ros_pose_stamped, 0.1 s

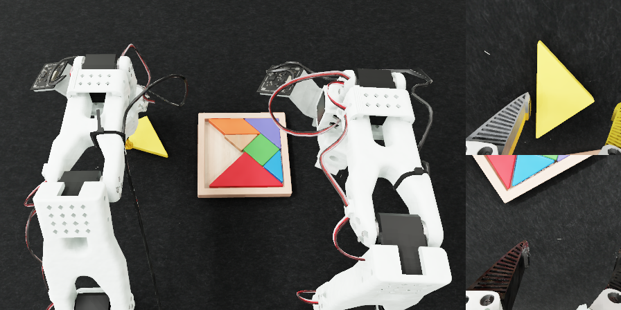R 208 -132 70, 0 1 -100, 90 -44 0, 59. L 262 115 27, 0 1 -100, 95 -31 0, 56. Camera -17 5 540, 43 -4 -90, -2 -100 3
right_pose: {position: {x: 0.2083, y: -0.1318, z: 0.0696}, orientation: {x: -0.850, y: -0.527, z: -0.005, w: 0.005}}
right_gripper: {position: 0.0593}
left_pose: {position: {x: 0.2616, y: 0.1154, z: 0.0268}, orientation: {x: -0.809, y: -0.587, z: -0.002, w: 0.003}}
left_gripper: {position: 0.0560}

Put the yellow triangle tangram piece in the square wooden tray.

right_pose: {position: {x: 0.2088, y: -0.1318, z: 0.0697}, orientation: {x: -0.850, y: -0.527, z: -0.005, w: 0.005}}
right_gripper: {position: 0.0591}
left_gripper: {position: 0.0568}
